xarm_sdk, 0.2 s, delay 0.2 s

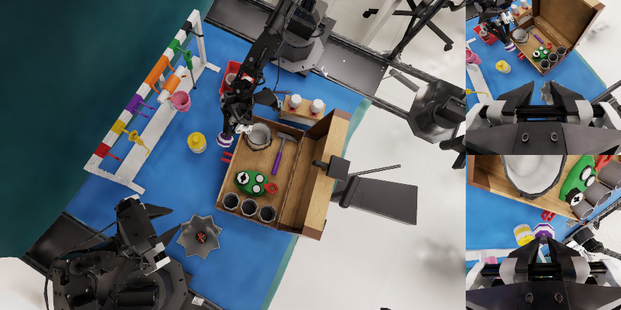R 27 -30 120, 1 60 -80, -69 58 43, 15. L 1 254 281, -35 -62 -70, -87 49 0, 31. Camera -118 201 891, 12 -22 -97, -87 -49 0
right.set_servo_cartesian([27.3, -30.3, 119.7, 151.5, 24.9, -142.7])
right.set_gripper_position(186)
left.set_servo_cartesian([1.0, 254.1, 280.6, 179.7, -45.4, -119.4])
left.set_gripper_position(387)

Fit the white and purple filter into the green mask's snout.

right.set_servo_cartesian([0.3, -6.6, 144.2, 133.7, 36.3, -153.1])
right.set_gripper_position(0)
left.set_servo_cartesian([1.0, 254.2, 280.6, 179.7, -45.4, -119.3])
left.set_gripper_position(400)
